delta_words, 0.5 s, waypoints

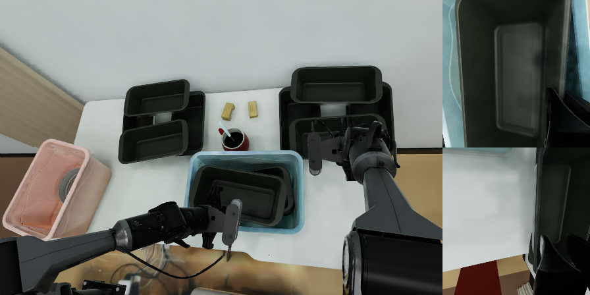R 129 700 249, 1 96 29, 4 -29 96, 23. L -167 703 101, 35 92 16, -23 25 -94, 7. Camera 880, -24 90 37, 97 26 0

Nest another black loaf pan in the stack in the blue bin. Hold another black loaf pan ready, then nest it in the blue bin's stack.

R down 1 near 1 tipaway 0 close 1 L left 17 down 19 near 3 tipnear 2 ccw 1 tipleft 3 open 31
